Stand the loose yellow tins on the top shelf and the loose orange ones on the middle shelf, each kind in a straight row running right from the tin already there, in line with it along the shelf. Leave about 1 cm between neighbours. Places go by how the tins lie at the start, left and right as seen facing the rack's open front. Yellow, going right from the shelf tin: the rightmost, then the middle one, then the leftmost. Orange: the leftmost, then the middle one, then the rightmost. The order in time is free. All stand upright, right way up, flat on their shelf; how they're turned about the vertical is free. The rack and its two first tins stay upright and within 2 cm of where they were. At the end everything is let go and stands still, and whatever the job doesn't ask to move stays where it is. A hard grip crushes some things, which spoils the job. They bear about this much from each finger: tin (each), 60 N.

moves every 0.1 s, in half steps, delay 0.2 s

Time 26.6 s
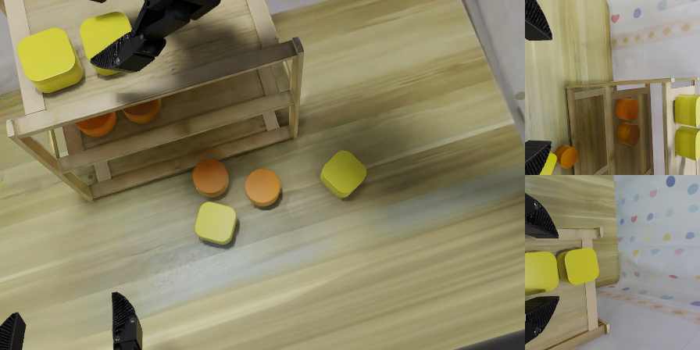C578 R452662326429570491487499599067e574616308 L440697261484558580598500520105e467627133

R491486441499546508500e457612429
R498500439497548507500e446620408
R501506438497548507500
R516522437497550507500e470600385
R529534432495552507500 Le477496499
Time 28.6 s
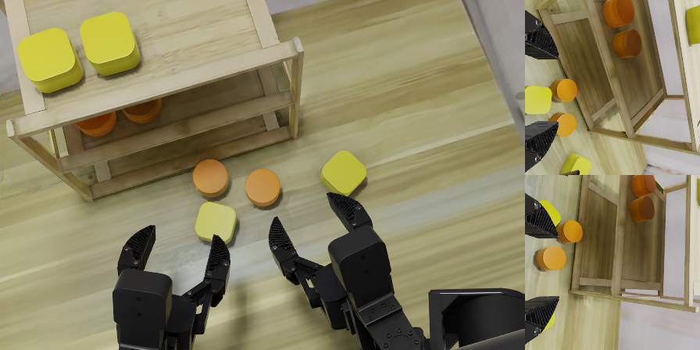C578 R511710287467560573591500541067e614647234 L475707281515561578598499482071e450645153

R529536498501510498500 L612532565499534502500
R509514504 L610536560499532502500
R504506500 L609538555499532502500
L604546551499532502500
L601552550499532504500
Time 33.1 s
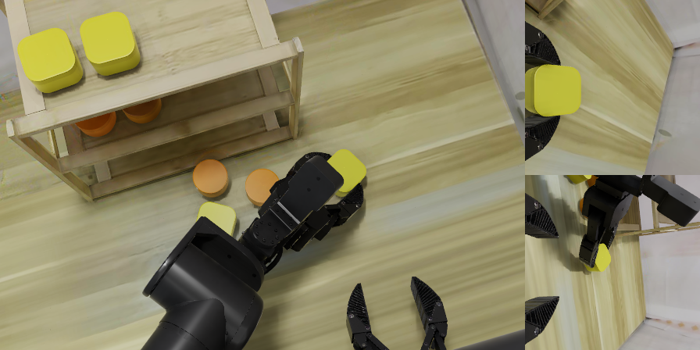C578 R537725267489549586599500512067e610644211 L526743307554565554570501429054e452660209

L474386496503510499490
L468374500503514499490
L458368509503516499490
L454368514503516499490
L449370516504516500490
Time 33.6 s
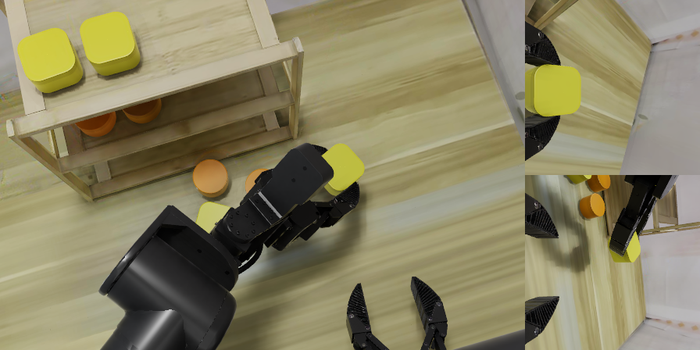C578 R537725267489549586599500512067e610644211 L521720304559565548563499423054e439657205

L448372518505518498490
L442378522504518500490
L436380527504516500490
L426388536504516500490
L419398543504518501490
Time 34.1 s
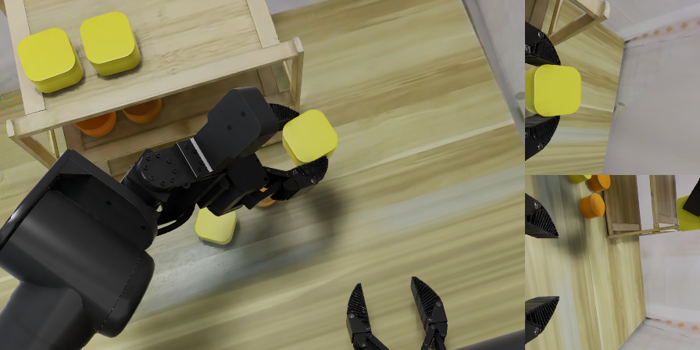C578 R537725267489549586599500512067e610644211 L508689306568563537550498413054e424647212

L412424556504514501490
L411442562504512501490
L413474563502510501490
L418490567502508501490
L437506551
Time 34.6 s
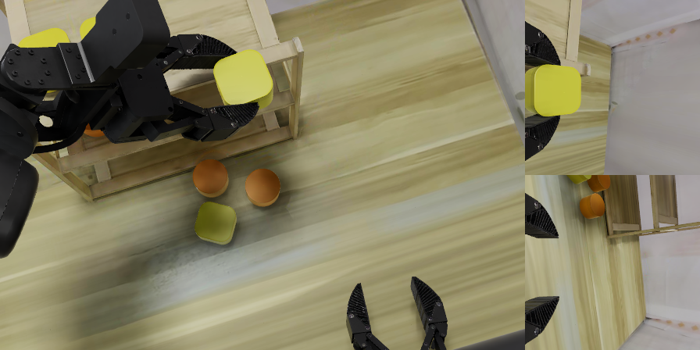C578 R537725267489549586599500512067e610644211 L489669317573562528536499407054e413635221

L458504537501502503490
L483502517
L493500506
hold
hold
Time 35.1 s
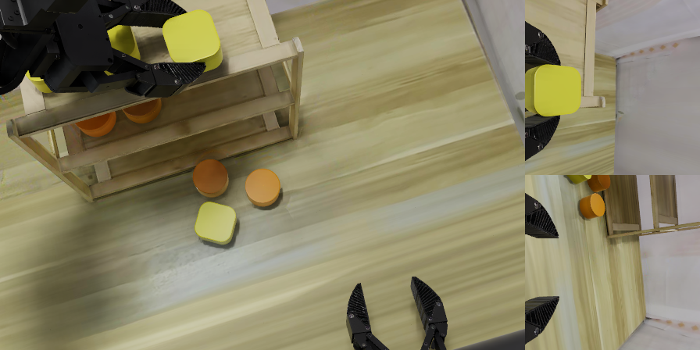C578 R537725267489549586599500512067e610644211 L477670326573563526533500406054e412631227

hold
L493504512
L484512524500504500490
L465520536499504502490
L452522539
L461522528499500504490
L475522514
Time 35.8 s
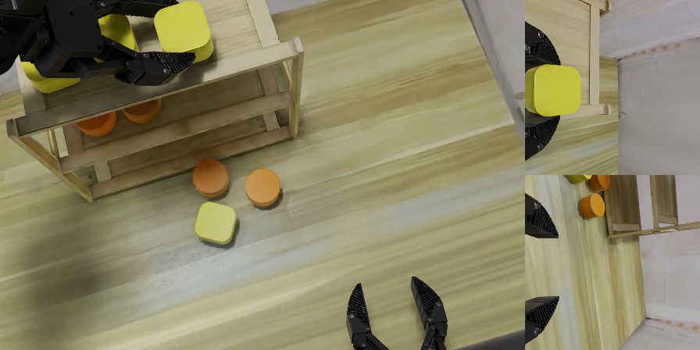C578 R537725267489549586599500512067e610644211 L473672331574563524530501405054e413630231

L492512505500500500514
L495506502500498500506
L500502500500500500505
hold
hold
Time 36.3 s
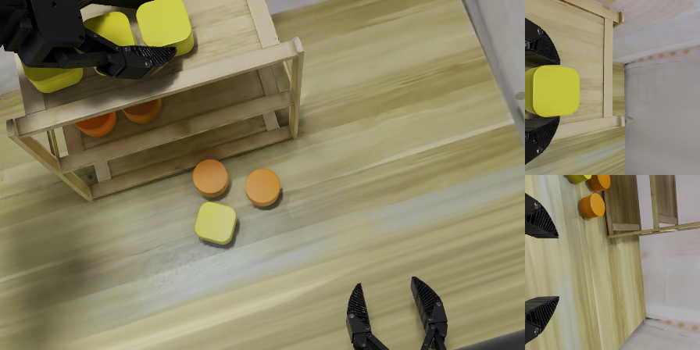C578 R537725267489549586599500512067e610644211 L469675334573564523530501405060e414629233

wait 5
L494490498
L489482496
L483470493
L481460495
L476446484500496500500
L473438475
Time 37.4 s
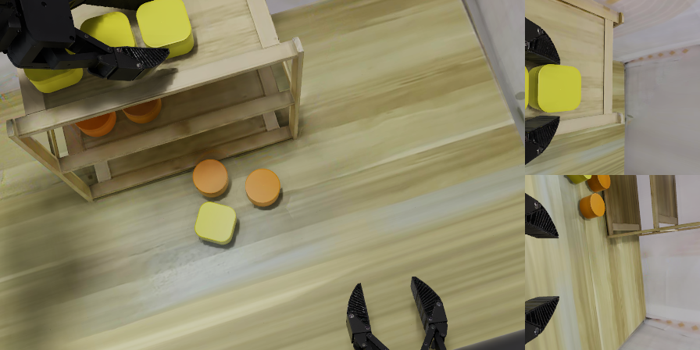C578 R537725267489549586599500512067e610644211 L466672332573564523530500405060e412628231

L487444456502488501500
L502454439502482501500
L524482417500478500509
L537502411500474500509
L546542404500468500507
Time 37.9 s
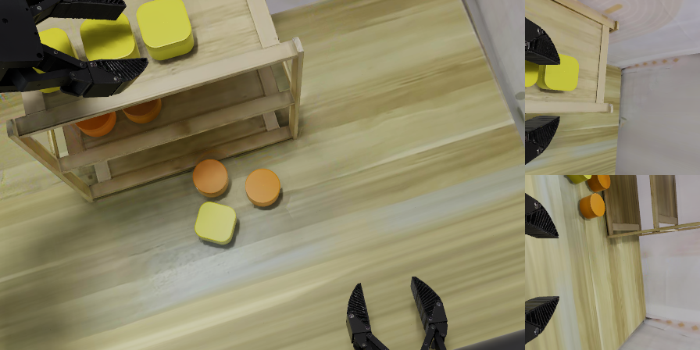C578 R537725267489549586599500512067e610644211 L463660322570565531541500409061e405626219

L543568405500464500500e524554383
L540600408497464497500e542560381
L536610419497464497500
L531624426496464499500
L531626432497466497500
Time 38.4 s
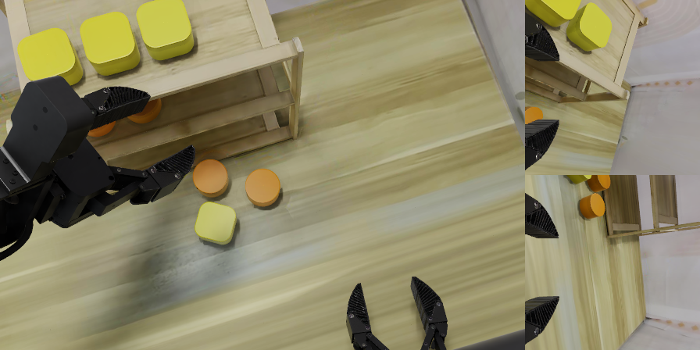C578 R537725267489549586599500512067e610644211 L472675302556564553568502427068e409636193

L527632435497466497500
L524636438494466498500
L524638443495466496500
L521638450497466497500
L514632465494470498500
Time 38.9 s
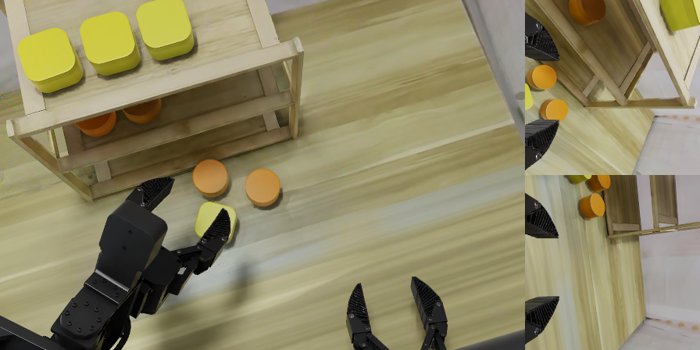C578 R537725267489549586599500512067e610644211 L476706289536563569588502452068e424644171

L510618480494472498500
L499580504498480499500e562528505
L498554510498490499500e542522512
L493524512
L493506506
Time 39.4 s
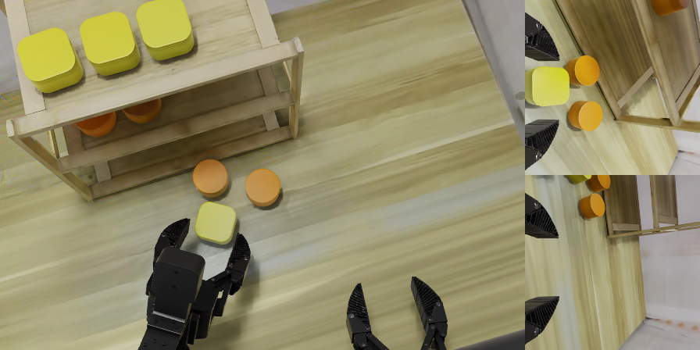C578 R537725267489549586599500512067e610644211 L479733285521564574596500473068e441651166

L496498505
L497498503
L497498503
L499498504
L499498504
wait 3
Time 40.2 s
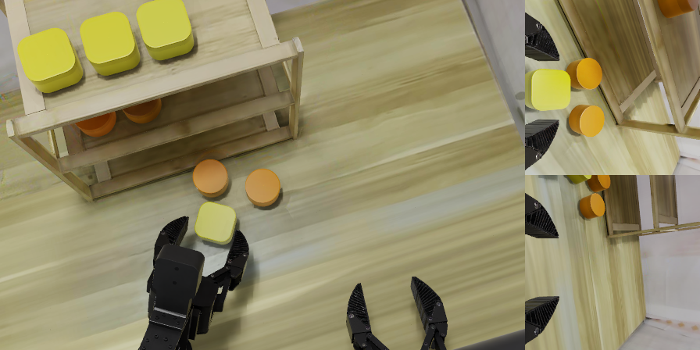C578 R537725267489549586599500512067e610644211 L478735286519564574597500475068e443652168

L500512504
L502524507
L503538510
L504546512
L505542510
L505532508
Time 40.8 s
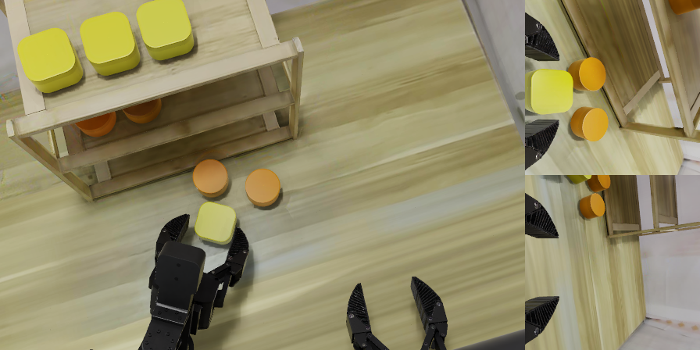C578 R537725267489549586599500512067e610644211 L478740288519564574597500475068e445654170

L503518503500500500460
L502506501500500500460
L503500499500500500460
L503500499500500500460
L503500499500500500460
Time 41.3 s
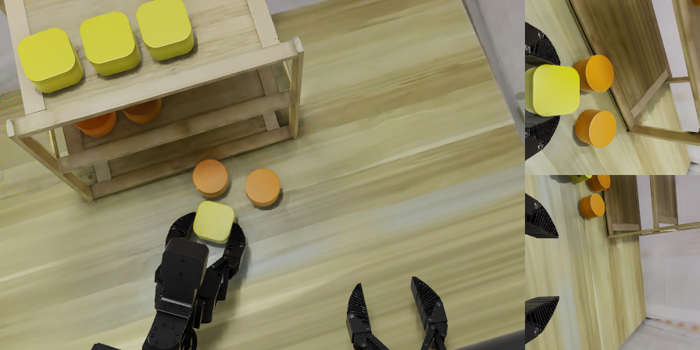C578 R537725267489549586599500512067e610644211 L478745289519564574597500475054e447656174

L503500499500500500460
L505486493
L506472490
L510442491498508499490
L511418498498514499490
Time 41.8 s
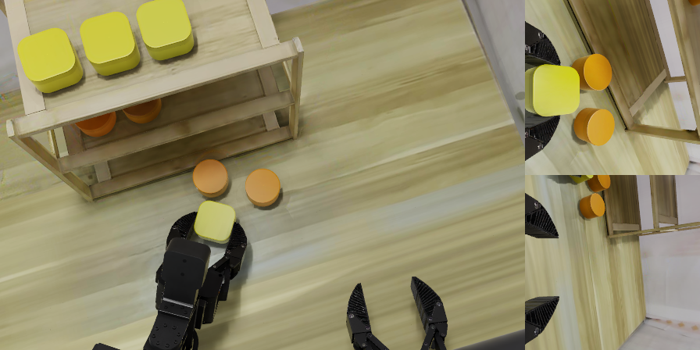C578 R537725267489549586599500512067e610644211 L479743289519564575597501475054e446655173

L513388516503520499490
L519378522503526499490
L517370534504530500490
L514368542504530500490
L513372544504530501490e459496557
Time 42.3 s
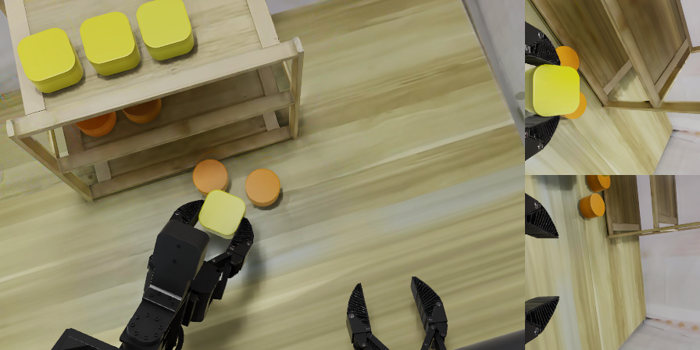C578 R537725267489549586599500512067e610644211 L483721290532565569591499459054e436651172

L514370546504532501490e462498571
L513370554506532500490
L509372559506534500490
L511382566504538501490
L511390575504538501490
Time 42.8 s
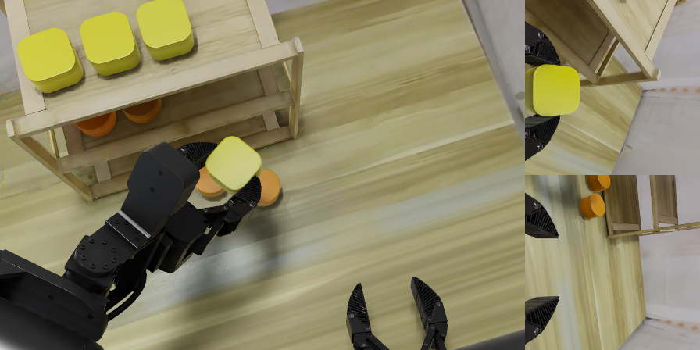C578 R537725267489549586599500512067e610644211 L488690299551564557575498434054e425649189

L507414586506538502490
L506436590504536501490
L500470592501532503490
L499490592501528503490
L497508569501520503490
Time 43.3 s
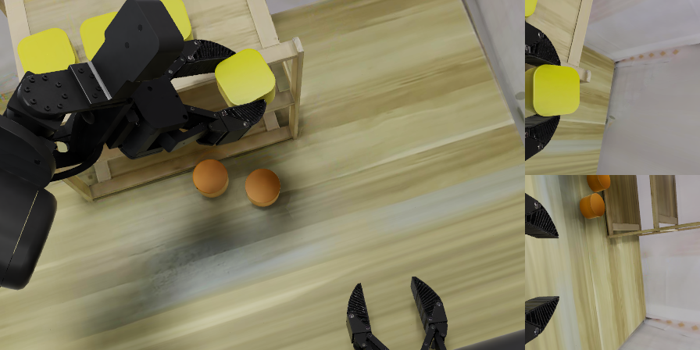C578 R537725267489549586599500512067e610644211 L492669318568563537548499412054e417640220

L497508551502514501490
L498508523500508500490
L496502509
hold
hold
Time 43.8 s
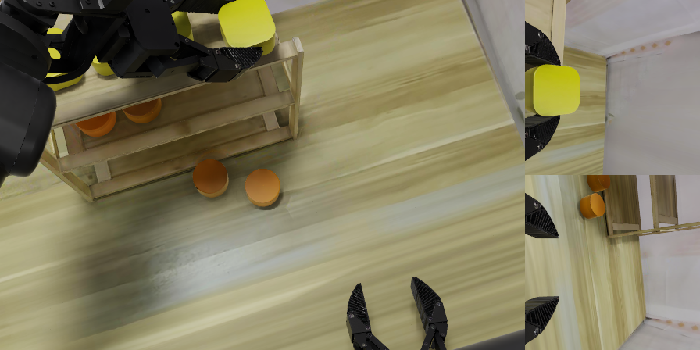C578 R537725267489549586599500512067e610644211 L492669330572563527535501406054e419633234

hold
L493506512499502502490
L488514525499506502490
L471520536499506502490
L458524542499504502490
L462524530
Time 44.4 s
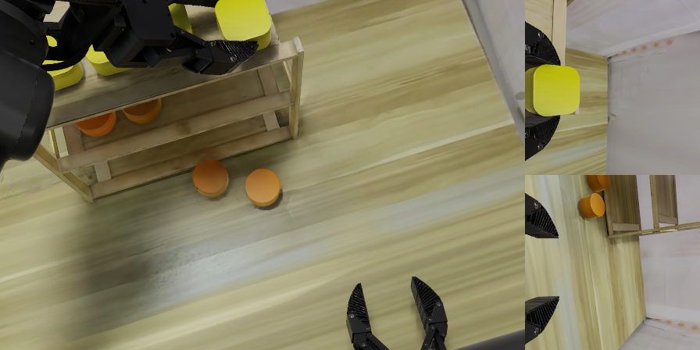C578 R537725267489549586599500512067e610644211 L490671334573564525532501405054e420632237

L476522517
L492514505498502499514
L497506501498502499507
L499498502500500500505
hold
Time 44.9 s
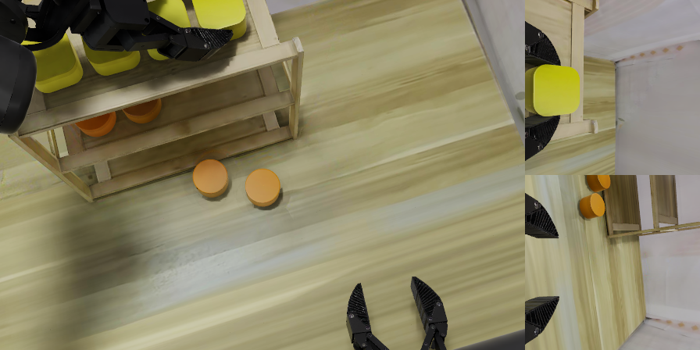C578 R537725267489549586599500512067e610644211 L484676339573564523530500405057e421631240

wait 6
R486502509498496499500 L496490499
R471504519498492499500 L491480496
R441504541500486500500 L484470496
R419508554498480499500 L483466495
R396506569497474501494 L478456485501498498500
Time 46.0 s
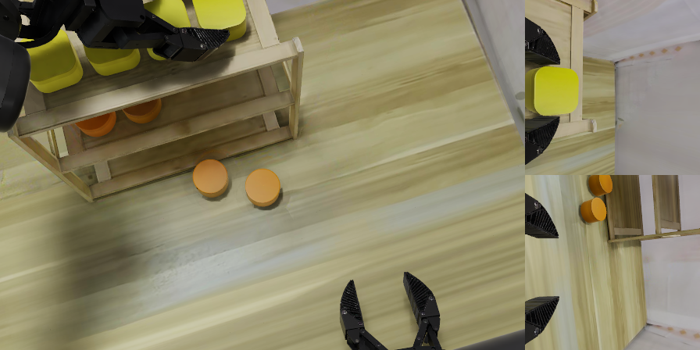C578 R533726269486551585599499516067e609645213 L483673338573565523530500405060e420630239

R386506573499470502494 L471446476501496498500
R382504576499466502495 L461446446501488498500
R380506576498464499500 L460450420501482498500
R380502578498462499500e459530561 L460468394501476498500
R380502576498462499500e451528565 L463478380501472498500
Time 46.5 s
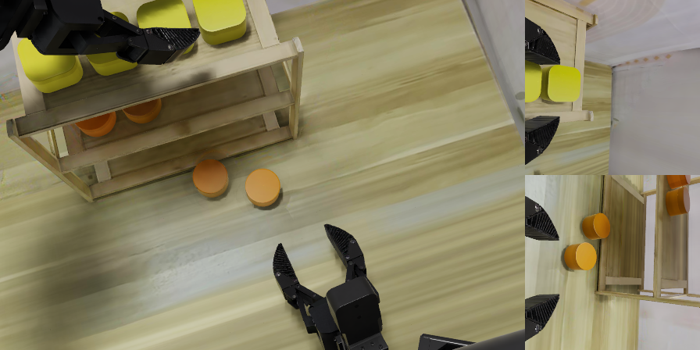C578 R508730284465554576591499542063e603652226 L475661331572564528537500407060e412627230

R397502576498466499500 L460498371501464498500
R408502576500466500500 L458508372501458496500
R439502562501474498500 L456524376500454496500e515512317
R466502549501482498500 L453532385499452497500e544510315
R484502524500490500500 L451538393500450496500
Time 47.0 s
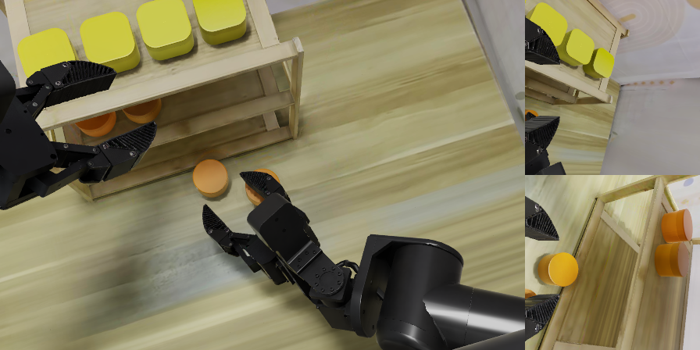C578 R482733300443557560572500569062e594657242 L463657303560561552565501424060e404629193

R498500512 L449544399501446496500
L452546415500448496500
L453548428497452497500
L461538468499464497500
L474534494499474497500
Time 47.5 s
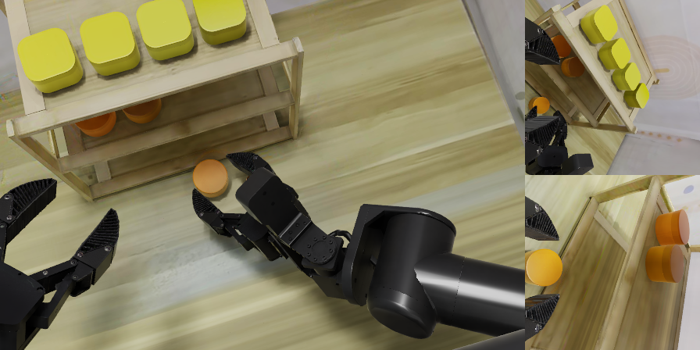C578 R479733305440557556568500573062e592658248 L450666281532558574591501459060e422631155

L481524521501482498500e507514509
L490518531501490498500e491518524
L496508522
L500504506
hold
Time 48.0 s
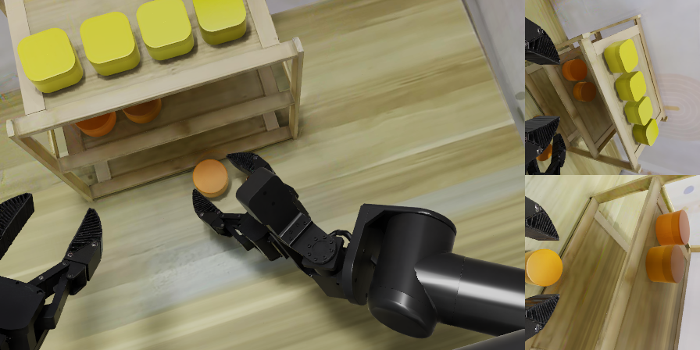C578 R479733305440557556568500573062e592658248 L444672282518558579597500477060e430634150

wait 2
R497512503
R494524504
R491536507
R488544508
R490540509
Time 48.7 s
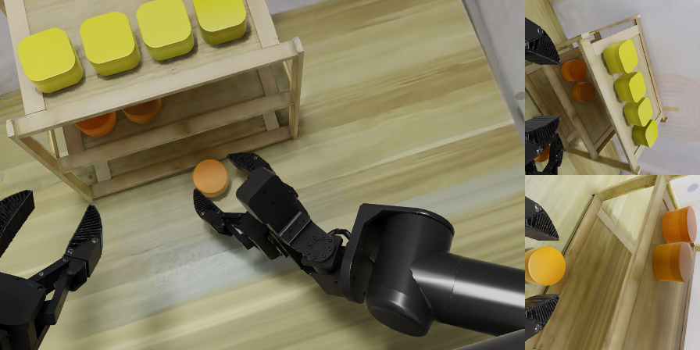C578 R478736305440557556568500573062e590658248 L444672283518558580597500477060e430634151

R490532505
R492516503500500500460
R496504500500500500460
R496498499500500500460
R496498499500500500460
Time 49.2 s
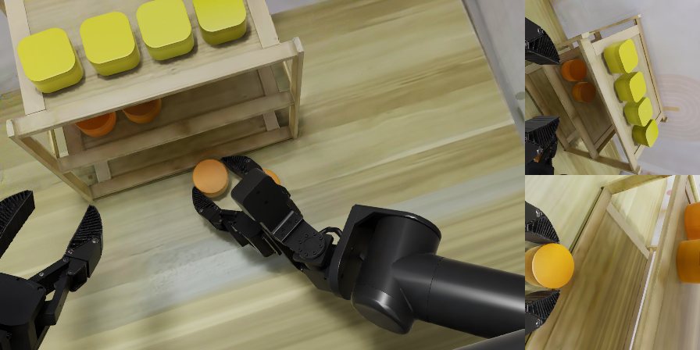C578 R477744307440557556568500573052e584659248 L444672283518558579597500477060e430634151

R498498499500500500460
R498498499500500500460
R500488496
R501476492
R502452484
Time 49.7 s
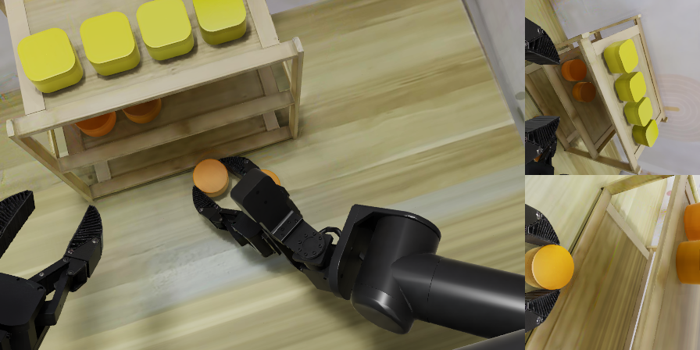C578 R477744307440557556568500574050e584659248 L444672283518558579597500477060e430634151

R502436477
R489408479500504500490
R480390479
R467376485500504504490
R469380492501506503490
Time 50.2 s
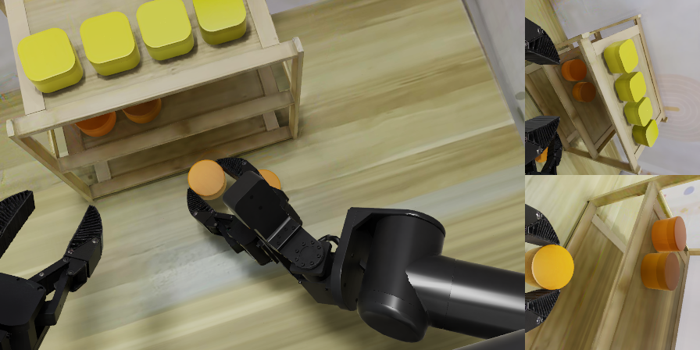C578 R475728303442558557569499572050e590658248 L444672283518558579597500477060e430634151

R469402497501506503490
R466418500500506504490
R476452508499508502490
R477474510499508502490
R488492508
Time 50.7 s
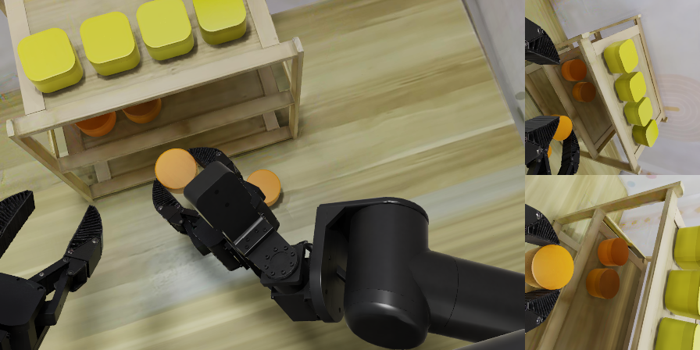C578 R468705301444557560573499569050e587659247 L444672283518558579597500477060e430634151

R499498504
R503500503
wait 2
R509504514
R516506525
R530510550
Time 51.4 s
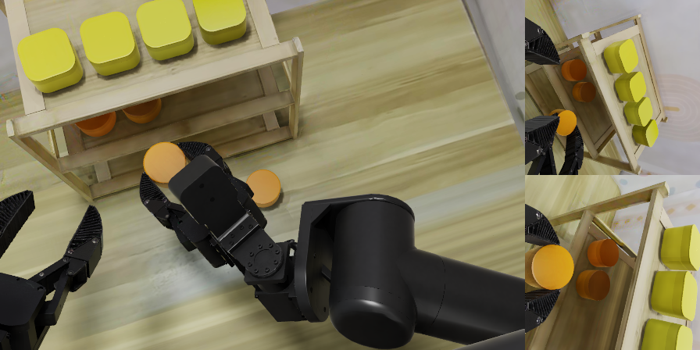C578 R466702302445557561575500567050e584660247 L444672283518558579597500477060e430634151

R538512568
R538512579
R528512577
R512510569
R501506563
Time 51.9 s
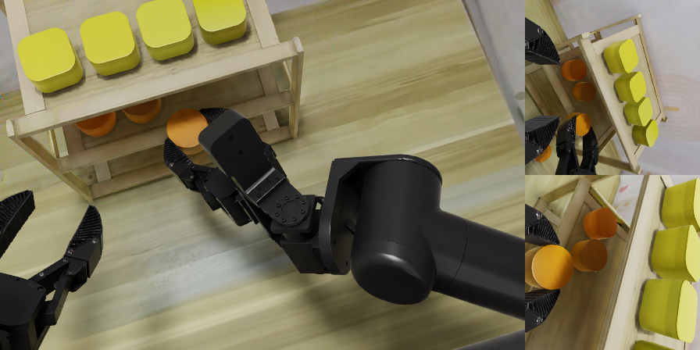C578 R473705315445558561574500567050e588658252 L444672283518558579597500477060e430634151

R489504551
R481502544
R482506530
R487508523
R494508510500502500514
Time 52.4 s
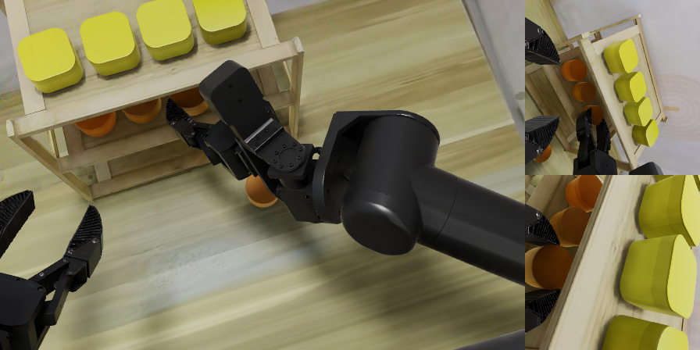C578 R472707328446558561575500567050e585657258 L444672283518558579597500477060e430634151

R496500505502502501505
hold
hold
hold
hold
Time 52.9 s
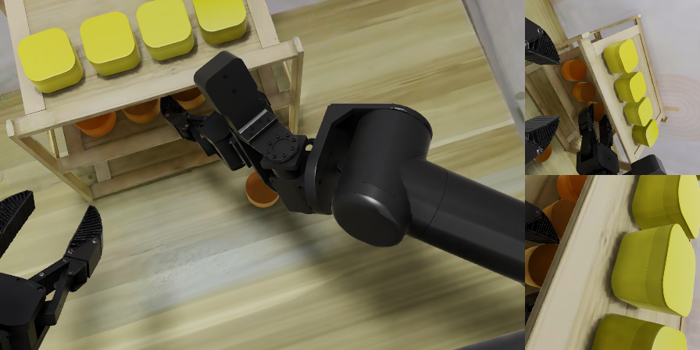C578 R471708331446557562575500566055e583657259 L444672283518558579597500477060e430634151

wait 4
R506498490
R512494479
R519490467
R524490460
R525494437501504503500
R525498420505508504500
R515520407506510507511
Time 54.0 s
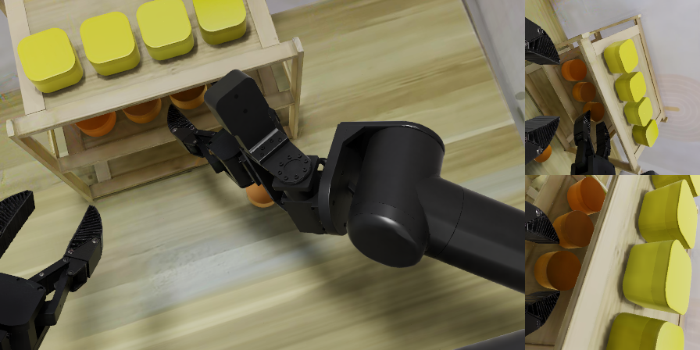C578 R474705324447556564576499565055e587657255 L444672283518558579597500477060e430634151

R509532416508512507511
R525558424504512506508
R542572435504512506500
R570590452506512502500
R582596461504508501500
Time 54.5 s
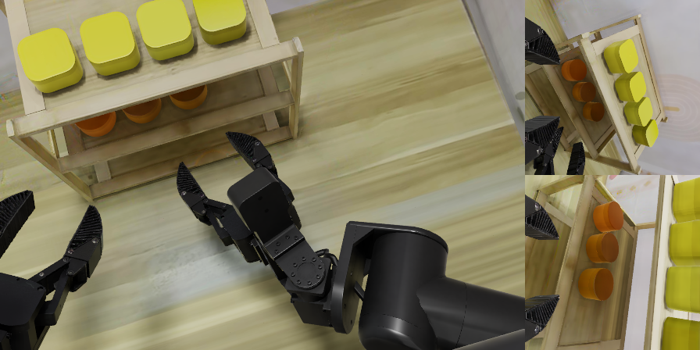C578 R480711306450546573583500556065e592658240 L444672283518558579597500477060e430634151

R577588474503506499500
R569578484503506499500
R542552497
R523538507501504498500
R507514509
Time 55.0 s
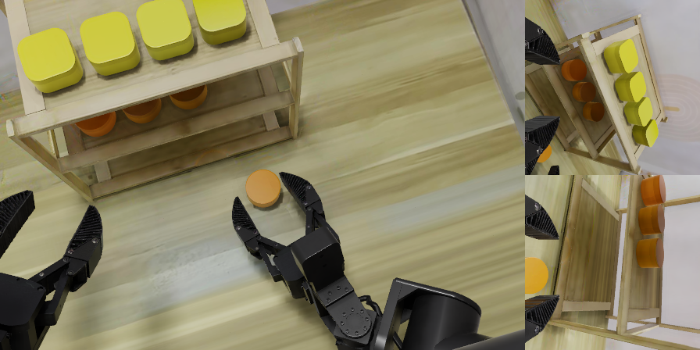C578 R496730299455542579587500550065e595657232 L444672283518558579597500477060e430634151

R502502507
R500498506
R500498506
R500498506
R500498506
R499498504
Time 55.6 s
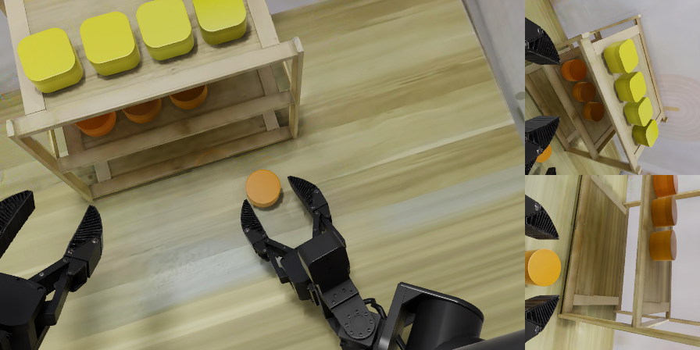C578 R498734300456543579587499548065e593657231 L444672283518558579597500477060e430634151

hold
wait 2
R499510504
R495520507
R496536511
R494546515
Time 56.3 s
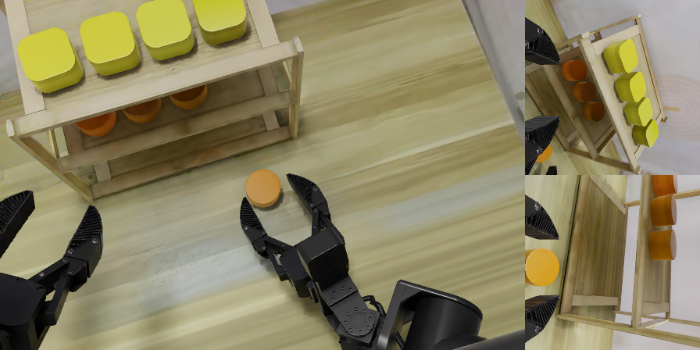C578 R498735301456542579587500549065e592658232 L444672283518558579597500477060e430634151

R497544514
R498532510
R500518504500500500460
R501506503500500500460e498502512
R502502501500500500460e502500511
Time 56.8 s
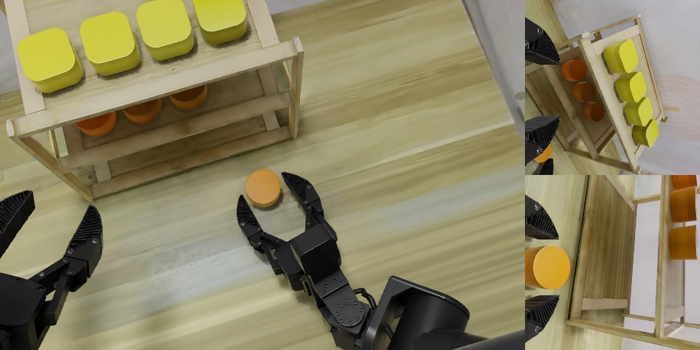C578 R496743303456542579587499549061e584660234 L444672283518558579597500477060e430634151

R501500498500500500460
R503502499500500500460
R503502499500500500460
R502486494
R502468494
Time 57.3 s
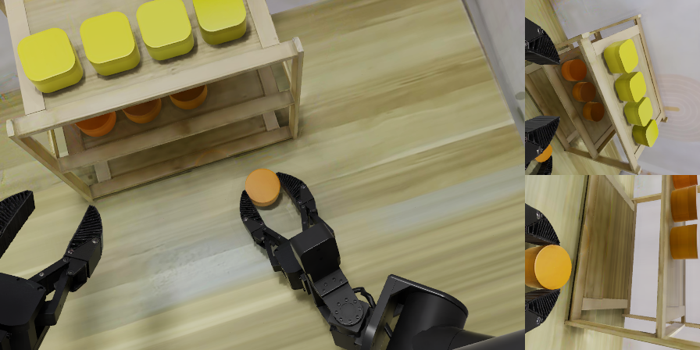C578 R496744304456542579587500549050e584660235 L444672283518558579597500477060e430634151

R496434494
R488408493
R470382501499502502490
R458376509
R450380513500502504490
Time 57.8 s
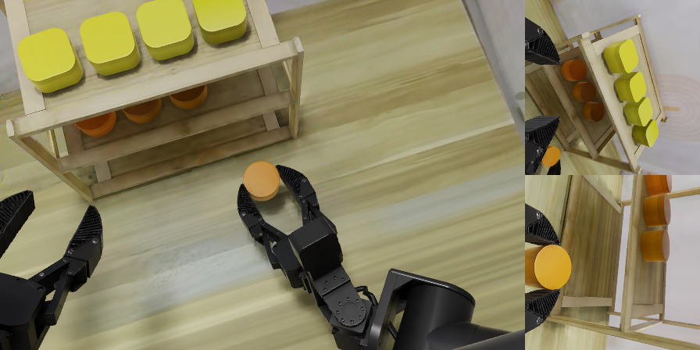C578 R495729304457542580588498548051e593658235 L444672283518558579597500477060e430634151

R456392515
R468420511
R476442508501502503490
R490474503e490504494
R493490502
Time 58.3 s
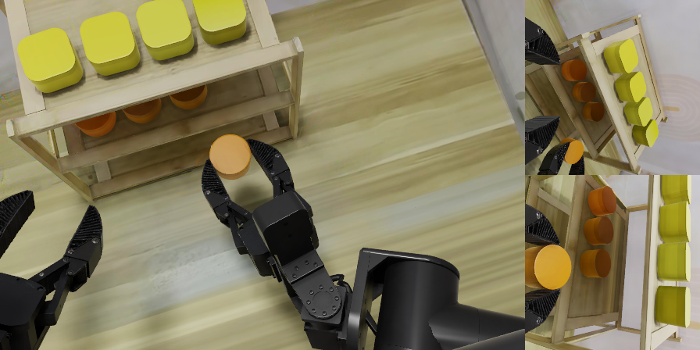C578 R486705306458542580588499547051e595657237 L444672283518558579597500477060e430634151

hold
hold
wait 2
R502502511
R505504526
R509508553
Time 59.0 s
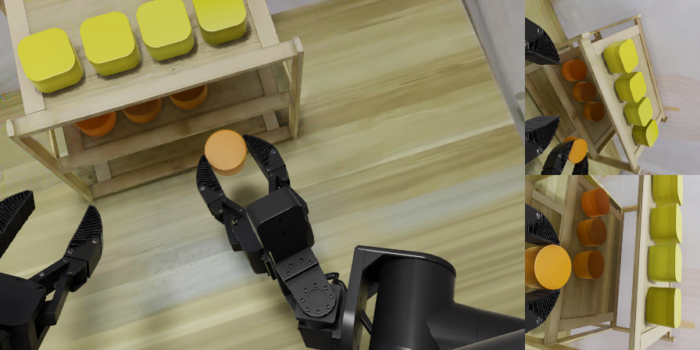C578 R485703306458542581589500546051e594657237 L444672283518558579597500477060e430634151

R515510572
R516510581
R513508578
R507506571
R502506565
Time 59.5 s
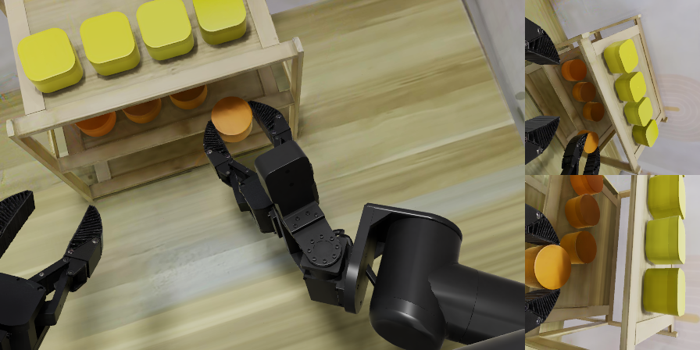C578 R486705320458542580588500547051e593658242 L444672283518558579597500477060e430634151

R496506554
R491502546
R491506533
R493510523
R496506511500502500514
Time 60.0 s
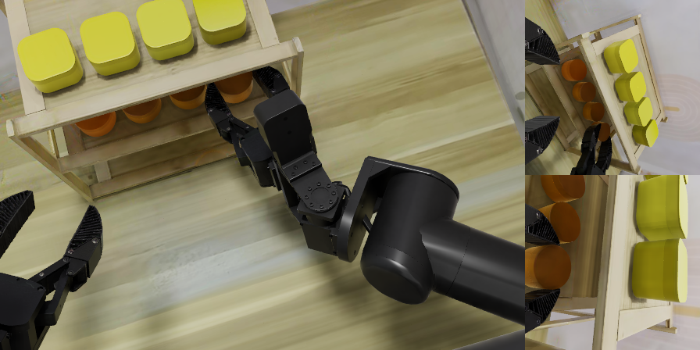C578 R486707333458542580589500546051e590658248 L444672283518558579597500477060e430634151

R498500506500502500506
hold
hold
hold
hold
